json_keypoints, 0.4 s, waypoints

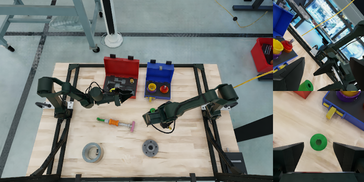R 5 -105 83, 44 25 -87, 49 -87 0, 58. L 75 39 179, 20 -98 5, -65 -9 75, 59. Camera -304 10 1007, 43 -1 -90, 0 -100 1
{"right": {"points": [-47.5, -134.0, 187.1, -14.0, -70.5, 83.3, 24.0, -138.7, 83.2]}, "left": {"points": [51.1, 156.6, 173.6, 48.7, 35.3, 209.3, 100.4, 42.7, 149.5]}}

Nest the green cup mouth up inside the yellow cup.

{"right": {"points": [-40.6, -130.2, 156.8, -6.5, -68.5, 52.9, 29.9, -132.5, 53.0]}, "left": {"points": [51.1, 156.6, 173.8, 48.8, 35.3, 209.1, 100.3, 42.8, 149.6]}}
